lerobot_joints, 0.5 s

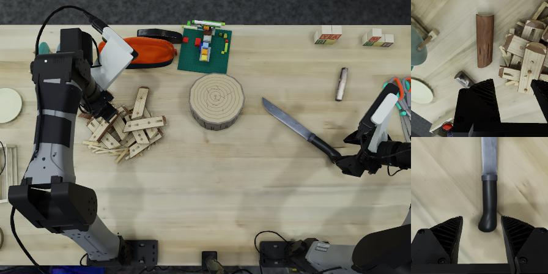R joints -37 101 79 -73 -28 -88, 295 -358 100, 23 42 -88, 78 -62 -10, 55. L joints 3 117 112 -80 -10 46, 406 312 124, 4 18 -98, -65 -74 -17, 56. Camera 177 10 870, 19 0 -98, 1 -100 0
{"right_j1.pos": -37.1, "right_j2.pos": 100.8, "right_j3.pos": 79.4, "right_j4.pos": -73.1, "right_j5.pos": -28.4, "right_j6.pos": -88.0, "right_grip.pos": 59, "left_j1.pos": 3.4, "left_j2.pos": 117.3, "left_j3.pos": 111.6, "left_j4.pos": -80.3, "left_j5.pos": -10.5, "left_j6.pos": 45.5, "left_grip.pos": 60}

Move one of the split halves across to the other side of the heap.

{"right_j1.pos": -39.7, "right_j2.pos": 99.1, "right_j3.pos": 87.6, "right_j4.pos": -80.2, "right_j5.pos": -28.2, "right_j6.pos": -92.6, "right_grip.pos": 60, "left_j1.pos": 12.4, "left_j2.pos": 140.7, "left_j3.pos": 138.0, "left_j4.pos": -88.0, "left_j5.pos": -0.2, "left_j6.pos": 51.6, "left_grip.pos": 58}
